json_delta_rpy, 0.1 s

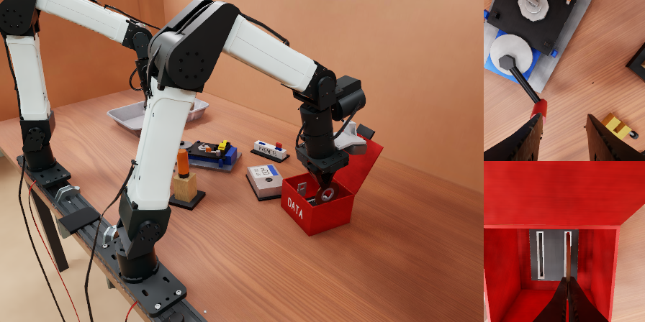R 397 -356 96, 24 -9 -97, -33 -94 0, 3. L 276 75 118, 6 -16 -98, -54 -83 10, 35. Camera -183 -695 521, 60 62 -50, 72 -70 0

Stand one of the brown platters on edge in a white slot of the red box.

{"right": {"grip": 0.00}, "left": {"position": {"x": -1.2, "y": 3.2, "z": -1.6}, "rotation": {"roll": 0.6, "pitch": 0.6, "yaw": 0.9}, "grip": 0.37}}
